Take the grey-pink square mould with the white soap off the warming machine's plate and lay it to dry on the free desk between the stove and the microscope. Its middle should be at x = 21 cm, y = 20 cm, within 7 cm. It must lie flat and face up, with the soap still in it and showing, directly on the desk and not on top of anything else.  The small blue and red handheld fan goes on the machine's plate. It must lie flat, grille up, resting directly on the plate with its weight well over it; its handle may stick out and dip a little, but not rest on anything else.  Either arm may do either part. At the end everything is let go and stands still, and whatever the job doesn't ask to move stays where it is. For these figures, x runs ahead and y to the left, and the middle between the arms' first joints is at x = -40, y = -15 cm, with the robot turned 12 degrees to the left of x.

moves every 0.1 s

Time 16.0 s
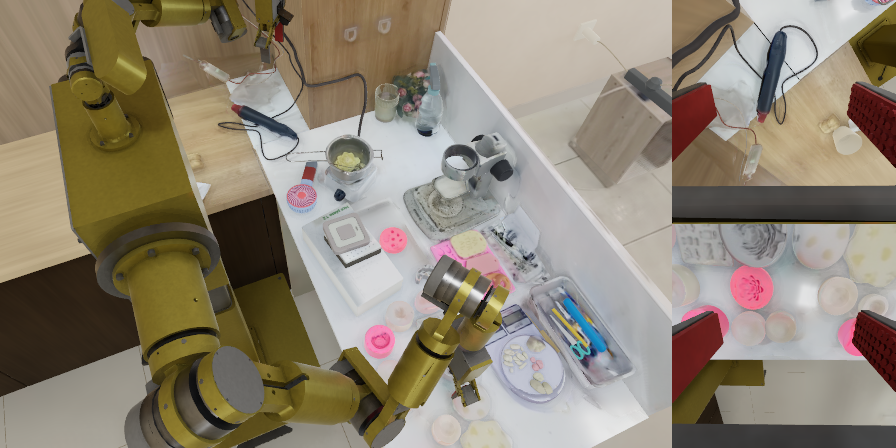C557 R552753321499600502538502407085e516725293 L457719517494600495472494404085e422689541

R500500501e500500500
R501499502500502500500e502499499
R503498505501504500500e503497499
R505497509501505500500e505495499
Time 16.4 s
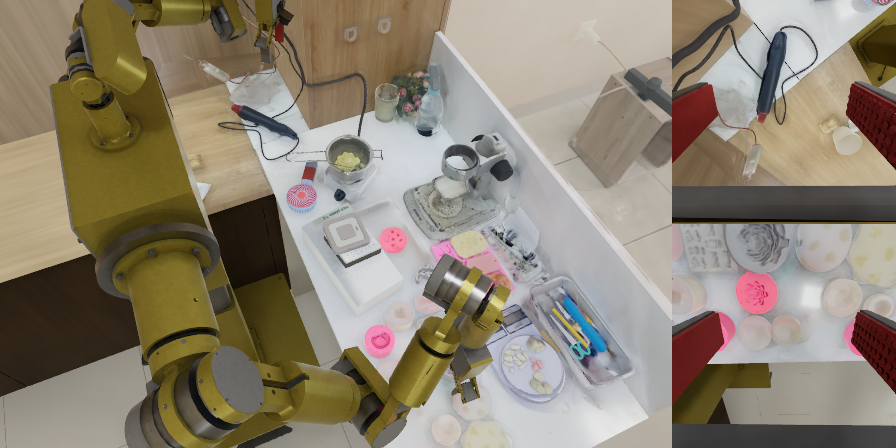C557 R553753323500600504533504406084e517724293 L457719517494600495472494404084e422689541

R505496512501508500500e506493499
R506495514502509500500e507492499
R507495516502511500500e508491499
R507494518502513501500e509489498
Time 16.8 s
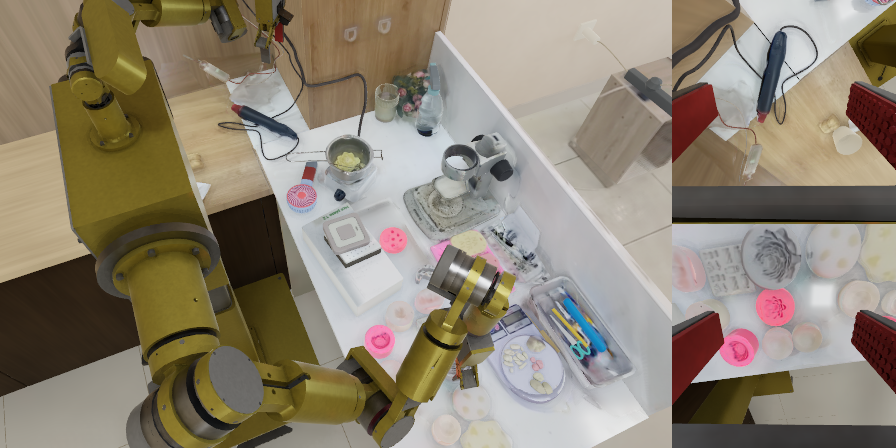C557 R556751331500600508516507402084e520721293 L457719517494600495472494404084e422689541

R506493520503513502500e510488498
R506492521503515502500e510488498
R505492521503516503500e510487498
R504492521503517504500e510486497
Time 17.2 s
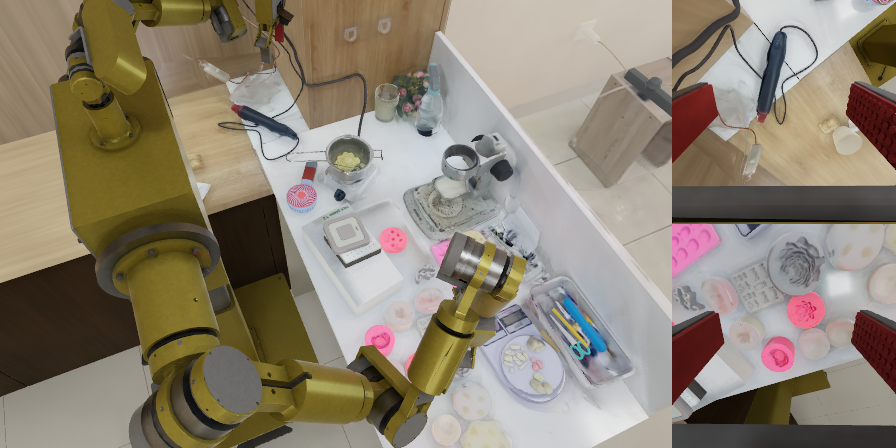C557 R558747340498599513491513401084e524715293 L457719517494600495472494404084e422689541

R503492522503518504500e510485497
R502491522503519504500e510485497
R501491521503519505500e510485497
R500491520503519506500e510484497
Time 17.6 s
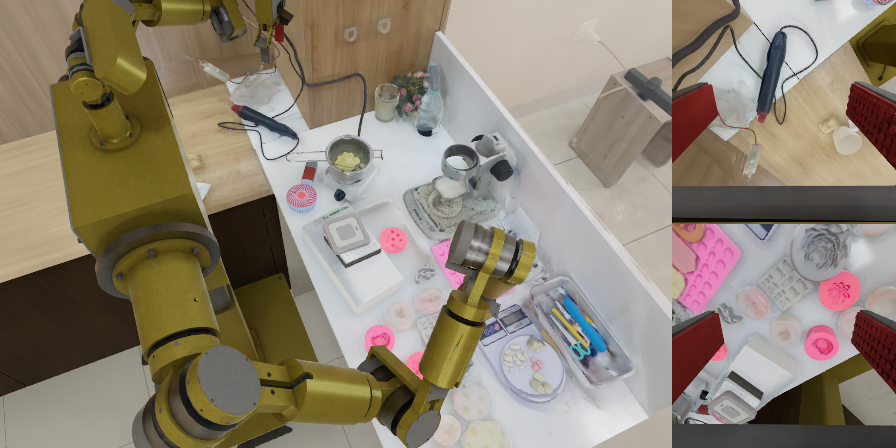C557 R559743351496598520460516410084e529709292 L457719517494600495472494404084e422689541

R499491519502520507500e509484497
R499491518502519508500e509483498
R499491517502519508500e508484498
R498491515501519507500e507485497
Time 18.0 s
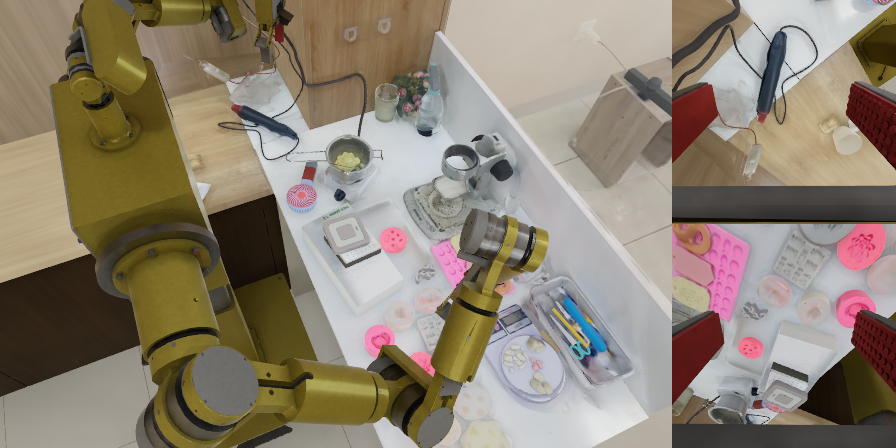C557 R558739359491596525433513427084e532702291 L457719517494600495472494404084e422689541

R498492514501517507500e507486497
R498493513501516507500e506487498
R498493511500515507500e505488498
R498494509500513506500e505489498
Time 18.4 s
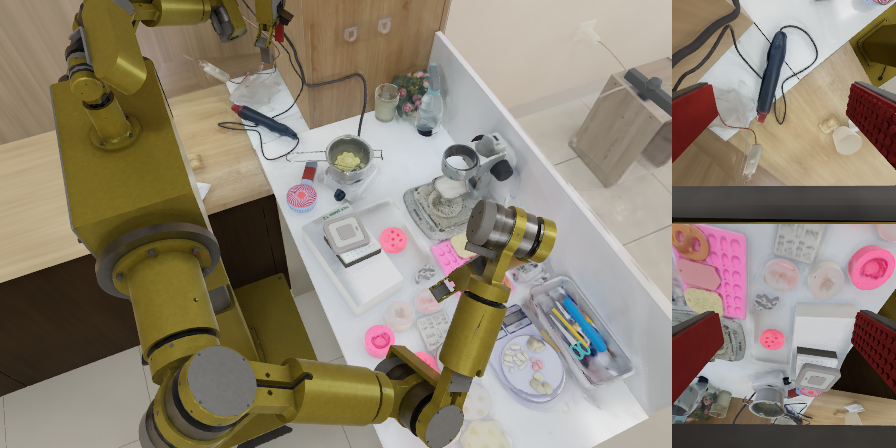C557 R557736365488595529416506446084e534697290 L457719517494600495472494404084e422689541

R499495507500511505500e504491498
R499496505500508505500e503493498
R499497503500506503500e502495499
R499499501500503502500e501497499
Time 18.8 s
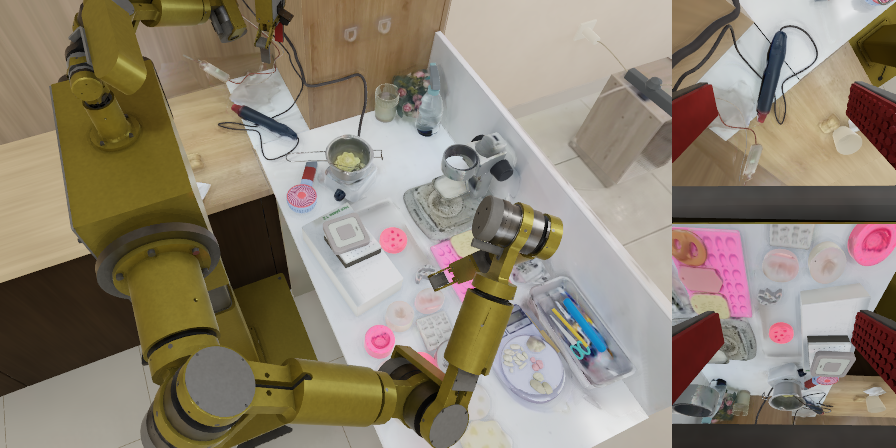C557 R557734368485594532410501457084e535695289 L457719517494600495472494404084e422689541

Re501498500
hold
hold
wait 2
R494507503498500500500e499504505
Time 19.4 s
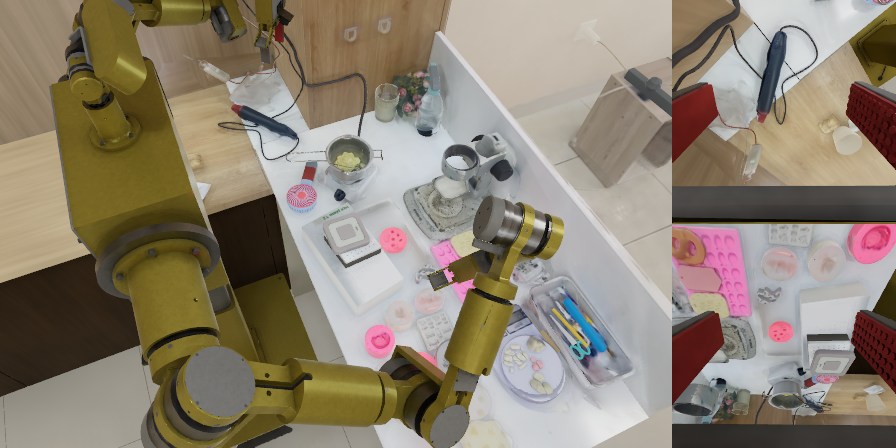C557 R557735368485594531410500457084e535696290 L457719517494600495472494404084e422689541

R479524512494501500500e494515517
R460542523490501499500e487528530
R442549534490500498500e479537541
R429545541493500498500e470541546
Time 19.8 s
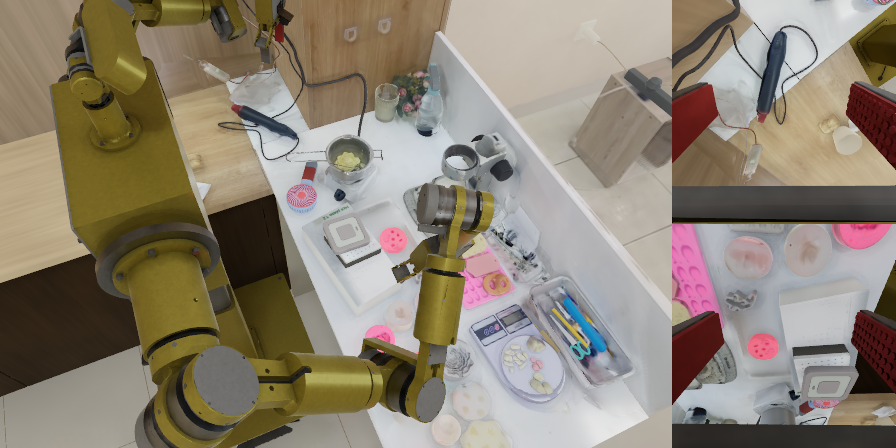C557 R539752378488597519408496460084e529706302 L457719517494600495472494404084e422689541

R424535544496500497500e464540546
R427522542500501497500e463534542
R439510535503501498500e468525532
R461503522e479515520
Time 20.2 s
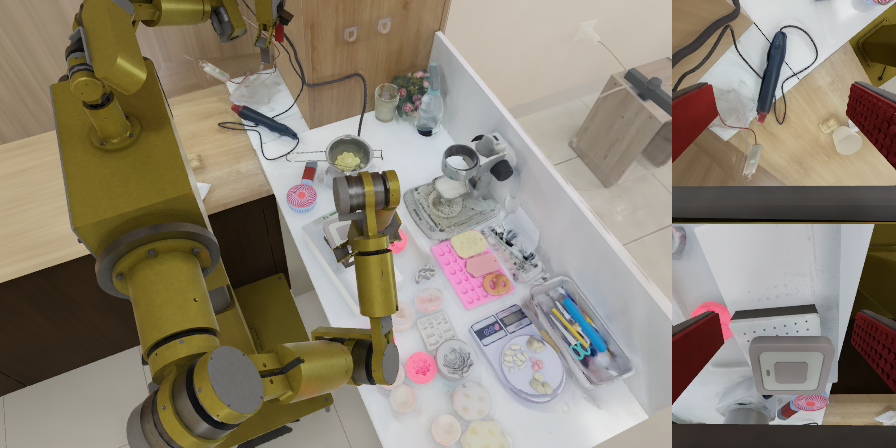C557 R512760393492598519407500462084e516719317 L457719517494600495472494404084e422689541

R484500508e491505508
R496500501
hold
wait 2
R501506501500501500466
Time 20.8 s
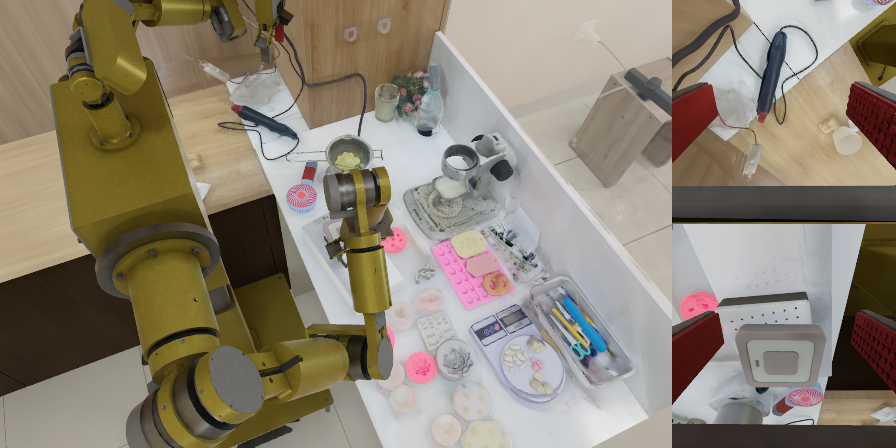C557 R509760395492598519408500462084e514720319 L457719517494600495472494404084e422689541

R502512502501501500466
R502514502500500501473
R502514502500500501493
R501514503
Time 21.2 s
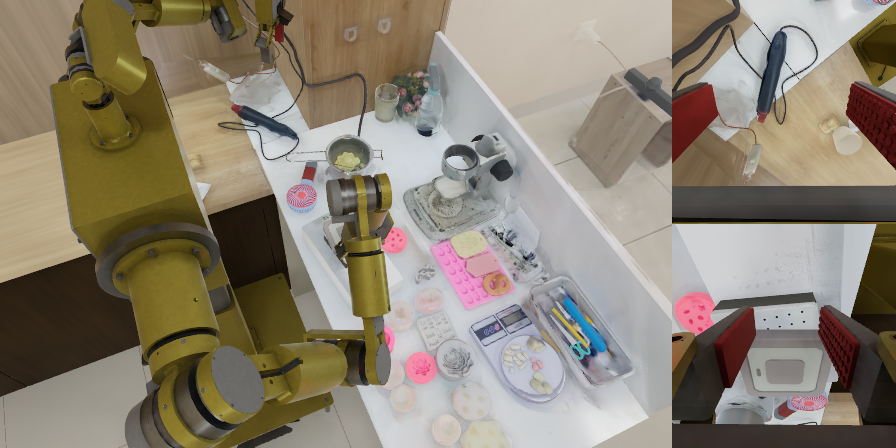C557 R510765396491597521407500462047e513722317 L457719517494600495472494404084e422689541

R500514503
R499510503
R497506505
R496505508
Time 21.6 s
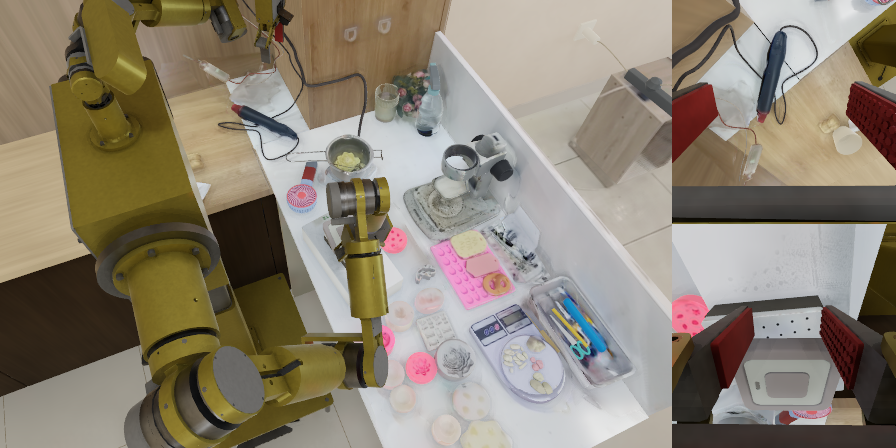C557 R510769398492598520407500463048e512723317 L457719517494600495472494404084e422689541

R496503511
R495501513
R496500508
R496500507
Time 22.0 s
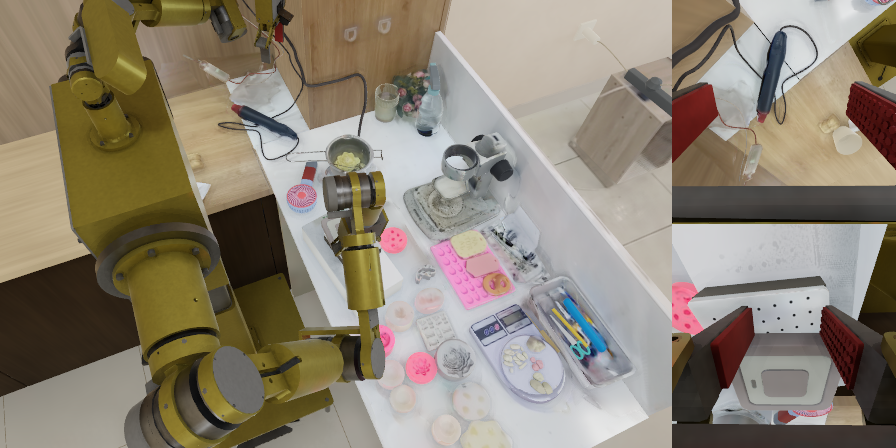C557 R508770402491598520407499463048e511723320 L457719517494600495472494404084e422689541

R496500511
R497499508
R500496499
R503492492
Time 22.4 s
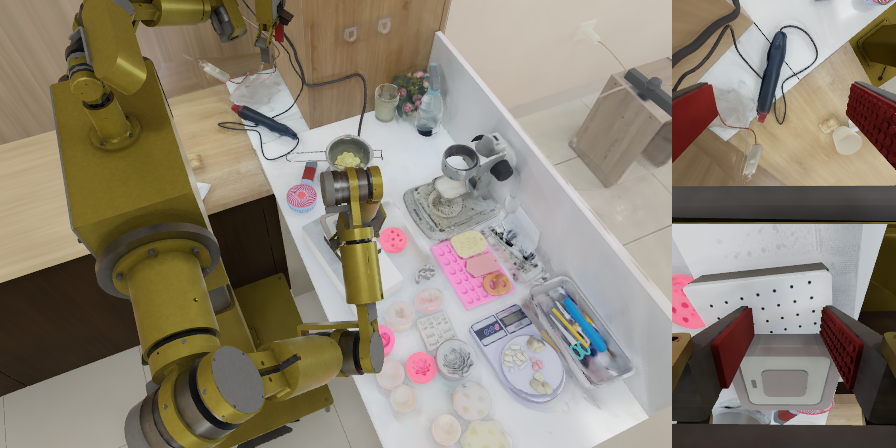C557 R507769403492598520407500463048e510722322 L457719517494600495472494404084e422689541

R502495494
R502493497500500500534
R502489496500500500534
R502486496500500500526
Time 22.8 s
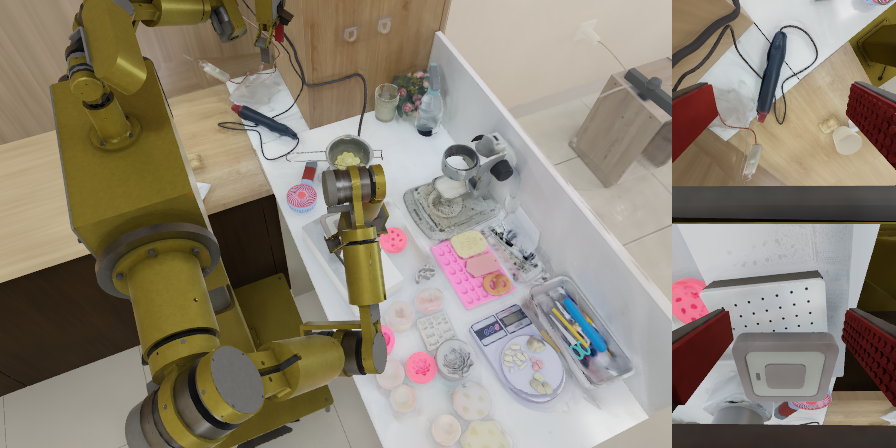C557 R508765401492598520407499463078e512721322 L457719517494600495472494404084e422689541

R502486496500500500508
R502486497
R502486497
R501489497
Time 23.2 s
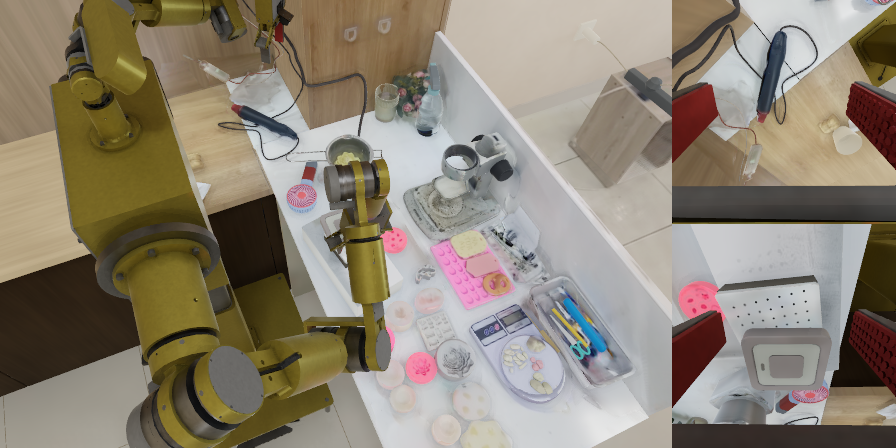C557 R509760399492598519407499463082e513719322 L457719517494600495472494404084e422689541

R501495499
hold
hold
hold
R502499499e504498496
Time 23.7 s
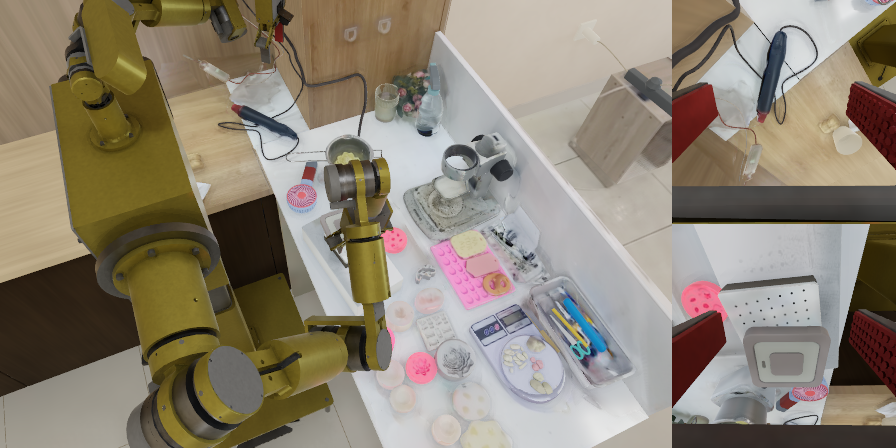C557 R509759399492598520407500463082e515717321 L457719517494600495472494404084e422689541

R509495495502499498500e517490485
R516490489504498497500e531480469
R520485480504497498500e540468456
R520482471503498499500e541458447
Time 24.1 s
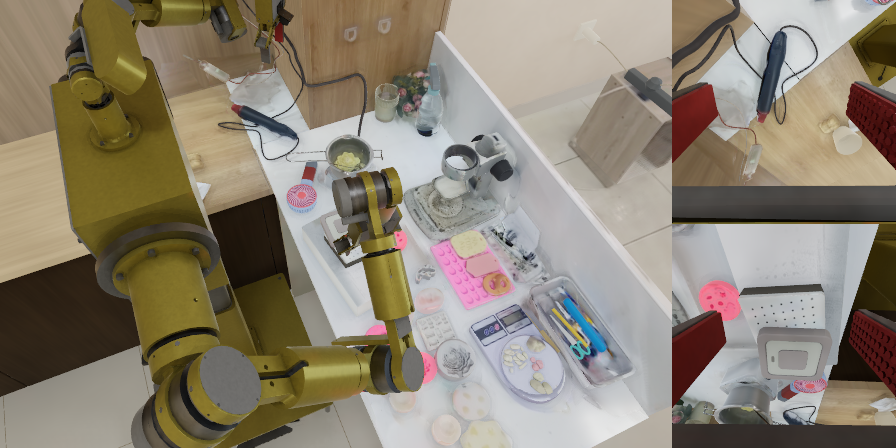C557 R514753394492596525409503460082e526708308 L457719517494600495472494404084e422689541

R516480465503499500500e538451441
R510480461502501502500e530448440
R505480462501502503500e520451446
R502483468500503503500e511460457
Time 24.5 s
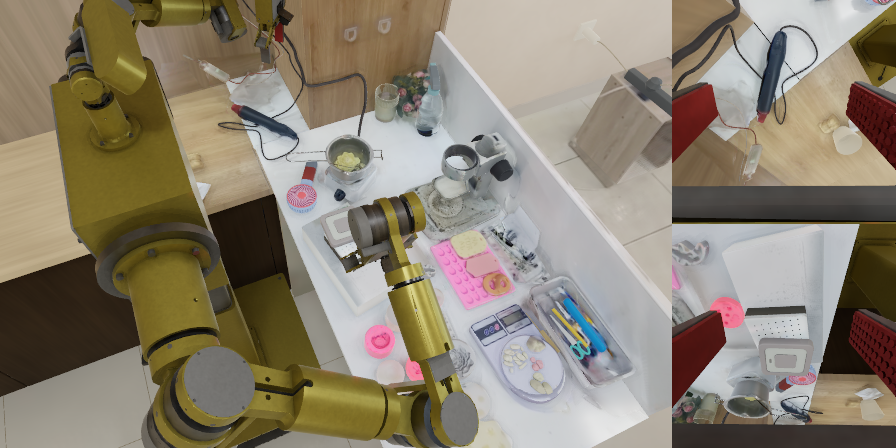C557 R517745380489595529408501461082e538689287 L457719517494600495472494404084e422689541

R501490480500502502500e505475473
R503497491e501491489
R501500498
hold
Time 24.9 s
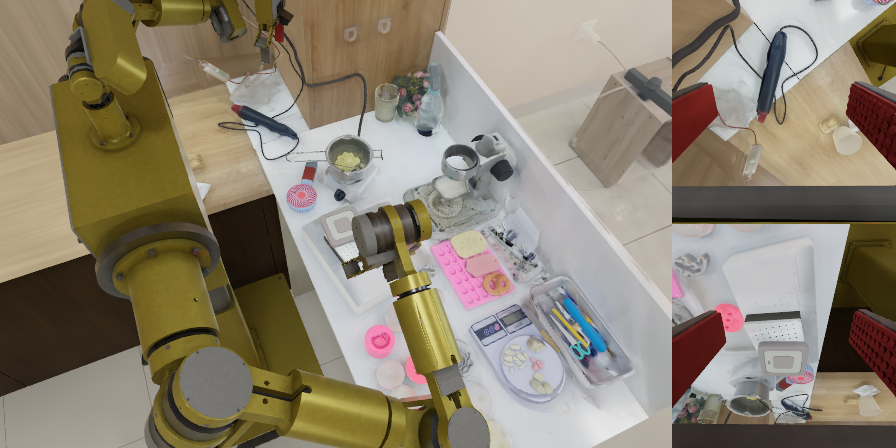C557 R517743377488595529408500462082e539684281 L457719517494600495472494404084e422689541

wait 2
L500500500500500500460
L500500500500500500460
L500500500500500500460
L500500500500500500480
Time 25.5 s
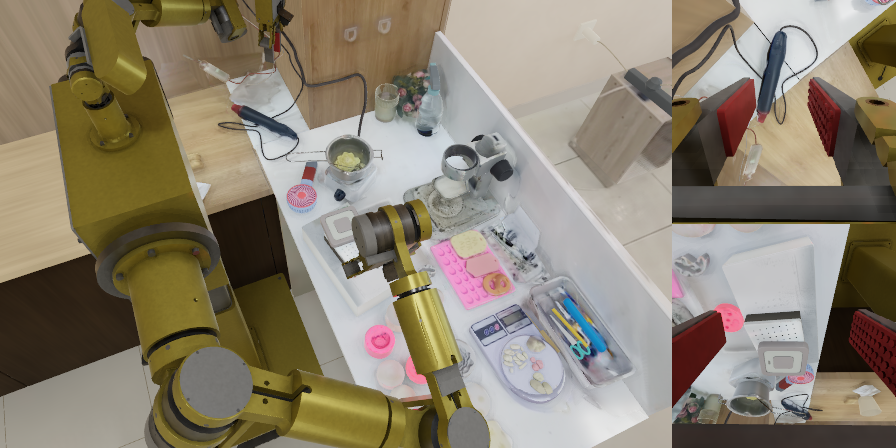C557 R517743377488595529408500462082e539684281 L457719517494600495472494404035e422689541

hold
L500500500500500500506
hold
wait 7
L503501496500501500500e503500498
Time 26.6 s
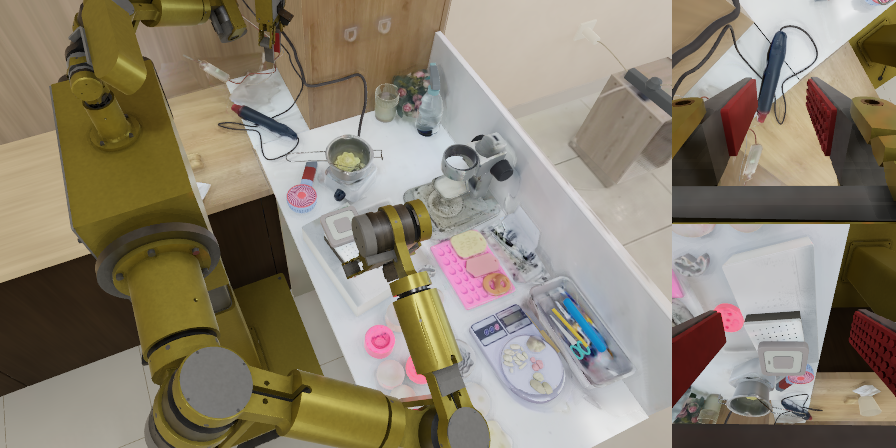C557 R517743377488595529408500462082e539684281 L457719517494600495471494404036e423689540

L513503487502503499500e511498494
L524505474504507497500e520496488
L533506461505511496500e528494482
L537507451506513495500e534491476
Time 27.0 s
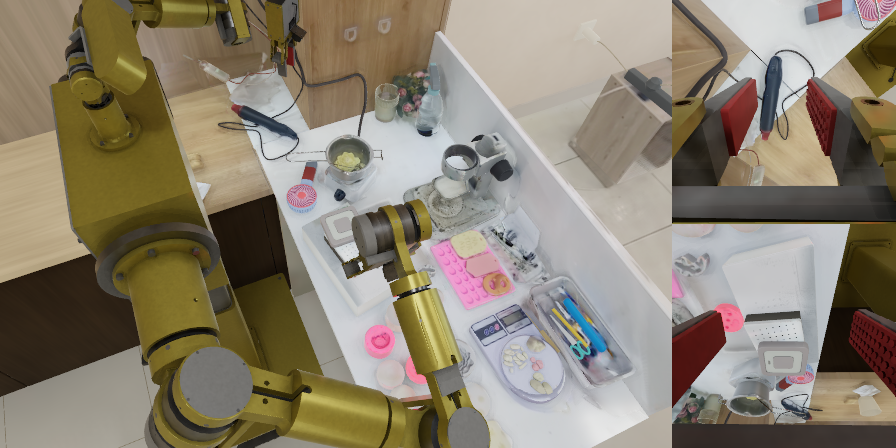C557 R517743377488595529408500462082e539684281 L468721504498600502460501408036e431687535

L539508443508515493500e537489471
L537507438508517491500e537487467
L532506437508518491500e534486466
L525505440507517491500e530486466
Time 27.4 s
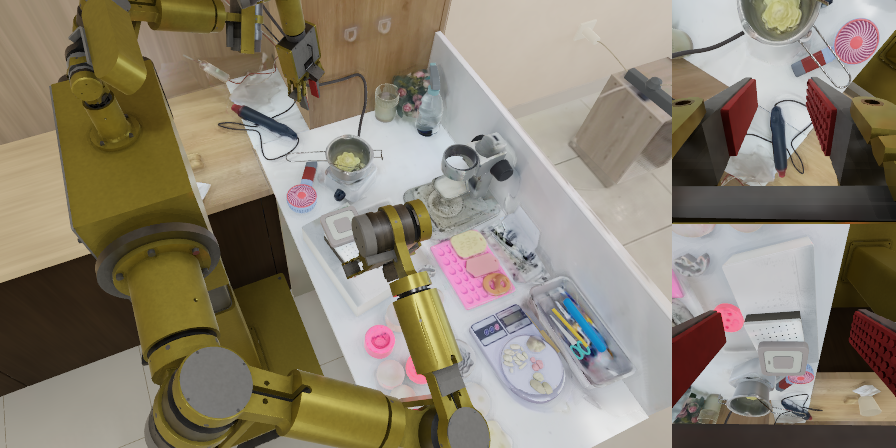C557 R517743377488595529408500462082e539684281 L483724479512599512441517421036e445682522

L519504447506515492500e524488469
L513503459505512494500e518490476
L506501475503507496500e510493485
L502500491501503498500e503498495
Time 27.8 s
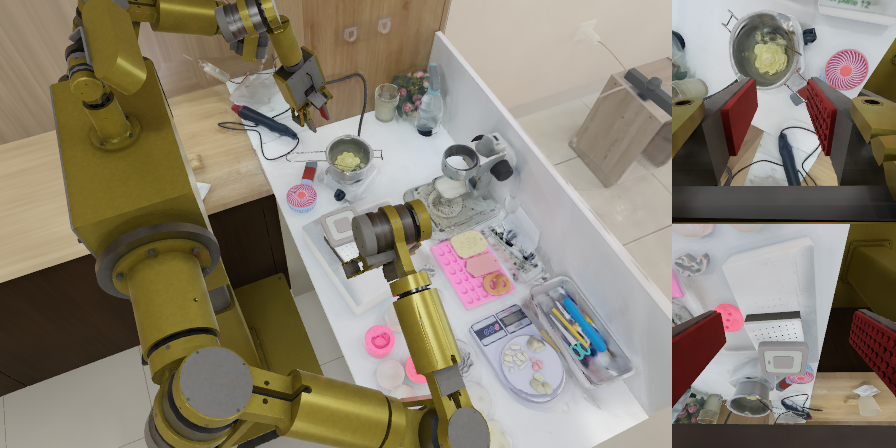C557 R517743377488595529408500462082e539684281 L488726464522596515432526432036e452679513

hold
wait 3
L501501499e500501500
L503503497499500499500e499504500
L505507494497499499500e499509500
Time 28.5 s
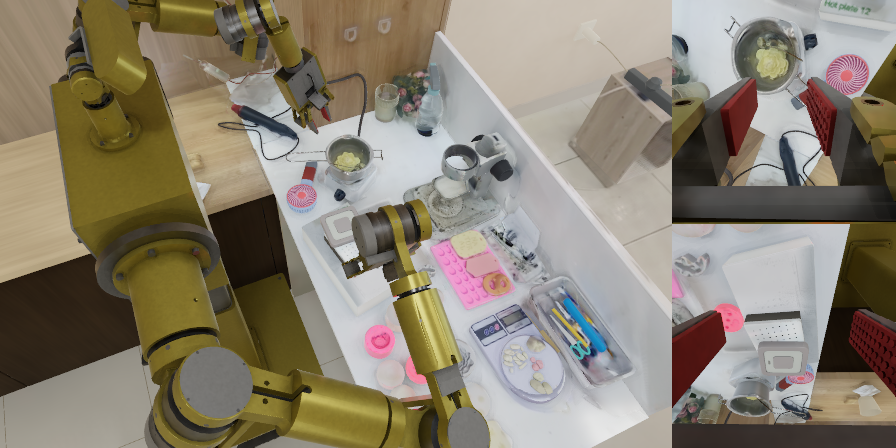C557 R517743377488595529408500462082e539684281 L489726463523596514432526431036e452680513

L508510490495499499500e498514499
L511512487494500498500e497518498
L513515484494500497500e496522497
L515517482493499496500e495525497
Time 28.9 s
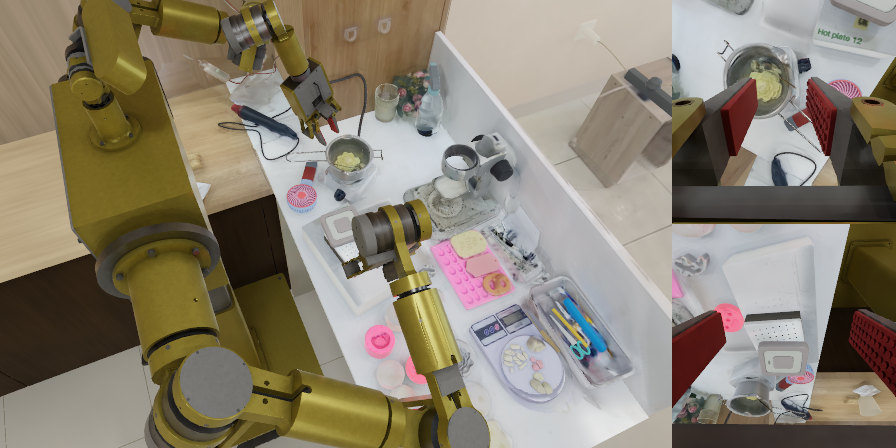C557 R517743377488595529408500462082e539684281 L495731457527596505434523428036e451688512

L517519480492499495500e493529497
L518520480491498495500e491532496
L520521479490498494500e489535494
L521521479491498493500e486537493
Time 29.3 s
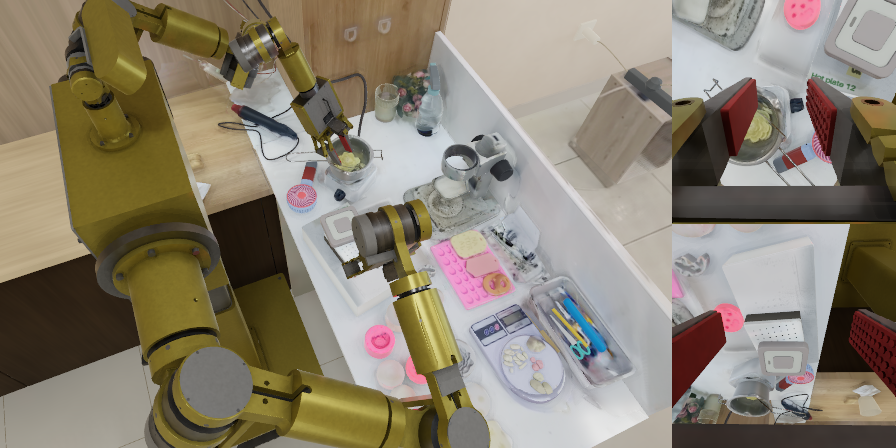C557 R517743377488595529408500462082e539684281 L504739448537593494438519424036e447701510

L521522481491498493500e484538491
L522521482491497493500e481539490
L522521484491496492500e478539489
L521520486492497491500e474540488
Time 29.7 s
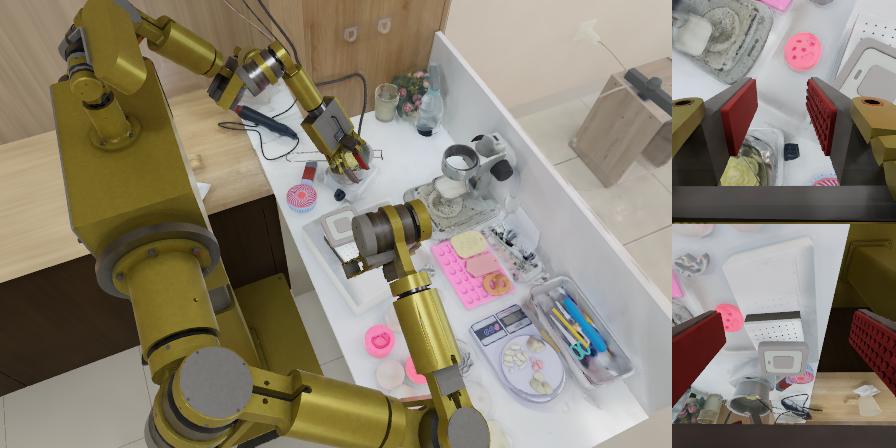C557 R517743377488595529408500462082e539684281 L514747441549586484443517419036e438717505

L519520490494496490500e471540486
L517519492494496490500e468539484
L514519495496496490500e464538483
L512518500497495489500e461536482
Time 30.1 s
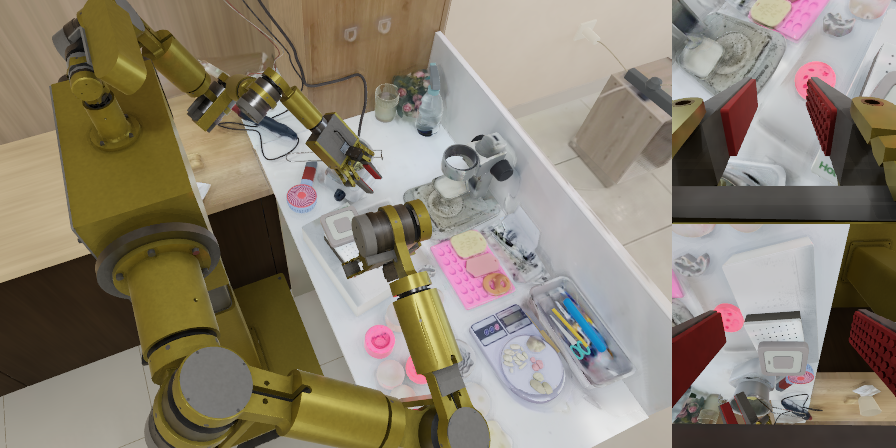C557 R517743377488595529408500462082e539684281 L523754439564575482452520415036e425733499

L508516502498496489500e458534481
L503516505500496489500e456531480
L500514507502495489500e454527478
L495514509504496490500e453523477
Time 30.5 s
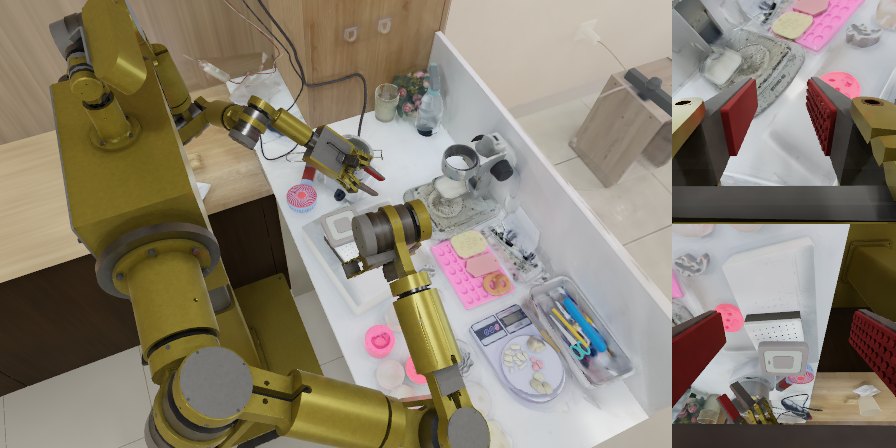C557 R517743377488595529408500462082e539684281 L525759442577562487461530413036e406746490

L491511509506496490500e451520477
L487510509507497491500e450516477
L483508507508498491500e449512477
L479505507509498492500e448508477
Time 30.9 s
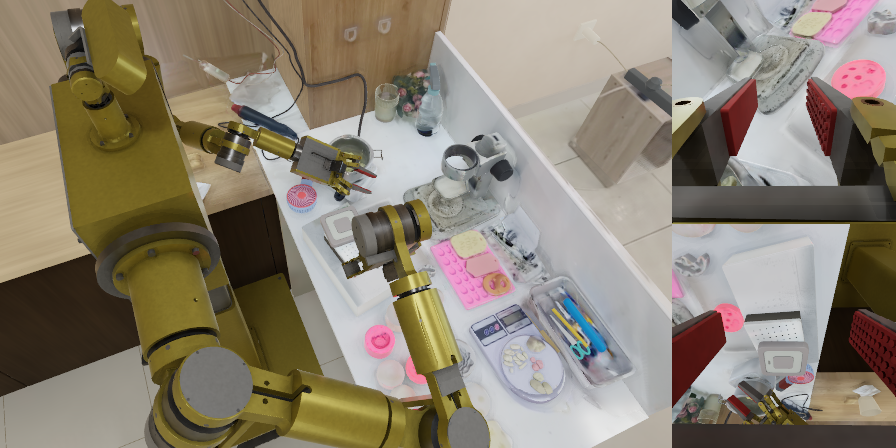C557 R517743377488595529408500462082e539684281 L520761445586551497470546416036e385752481

L476504504511499493500e449504476
L475502502512500493500e449500477
L473500499512501494500e450497478
L472499495513502495500e452493479
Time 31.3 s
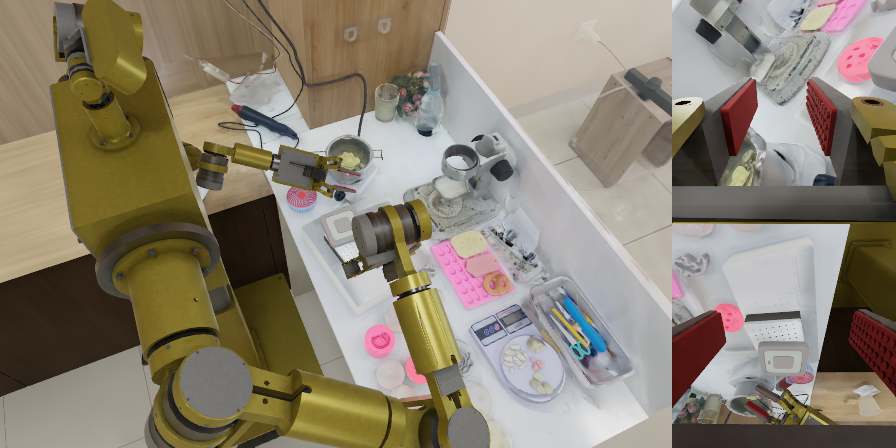C557 R517743377488595529408500462082e539684281 L510760446591541505476563427036e365752471

L471498492513503495500e454491480
L471497489513503496500e456488481
L472497487513504497500e460486481
L473495484512505497500e463485483
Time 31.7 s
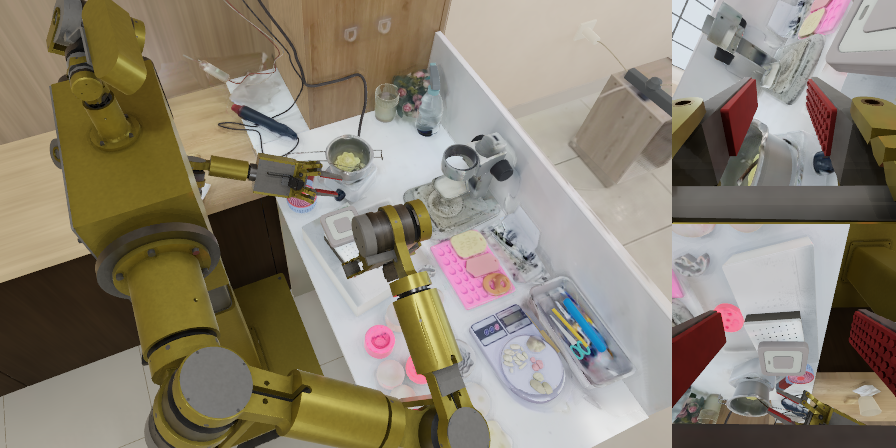C557 R517743377488595529408500462082e539684281 L498757441594533507477578442036e347747463

L474496483512505498500e466484485
L476496482512505499500e470483485
L477496482510505499500e472483486
L479496482509505499500e475484489
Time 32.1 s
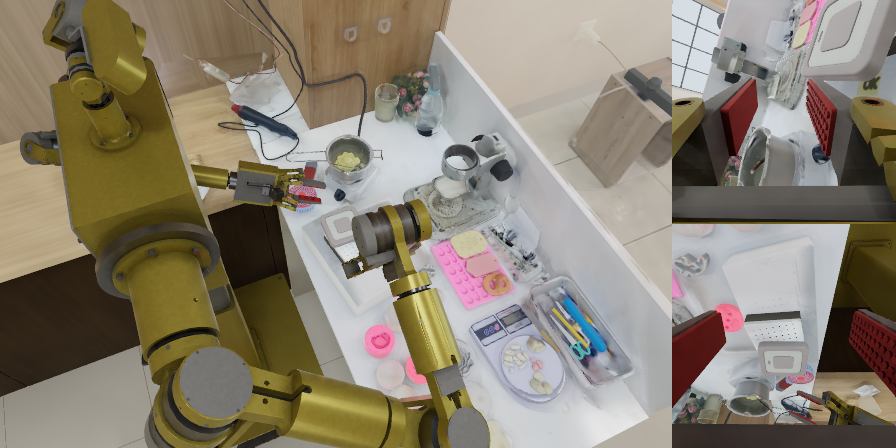C557 R517743377488595529408500462082e539684281 L489755433596529504475587458036e335740457

L481497483509505500500e479485490
L484497484507504500500e482486491
L487498486505504500500e485488493
L489499488505503500500e489490495
